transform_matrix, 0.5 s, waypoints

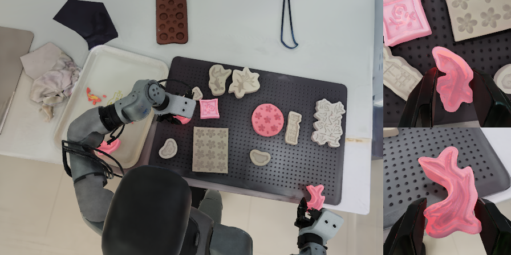R 116 -381 53, 77 -20 -60, -27 -96 -3, 43. L 286 32 59, -7 -49 -87, -99 11 2, 31. Camera 107 -36 774, 21 4 -98, 21 -98 0
right matrix: 0.573 -0.273 0.773 0.116 -0.186 -0.962 -0.201 -0.381 0.798 -0.029 -0.602 0.053; gripper: 0.043
left matrix: -0.082 -0.994 -0.070 0.286 -0.867 0.105 -0.488 0.032 0.492 0.021 -0.870 0.059; gripper: 0.031

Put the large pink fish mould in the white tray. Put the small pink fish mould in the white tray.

right matrix: 0.564 0.299 0.770 0.175 0.165 -0.954 0.249 -0.240 0.809 -0.014 -0.588 0.067; gripper: 0.024
left matrix: 0.198 -0.975 0.097 0.265 -0.846 -0.220 -0.485 0.126 0.495 0.014 -0.869 0.073; gripper: 0.015
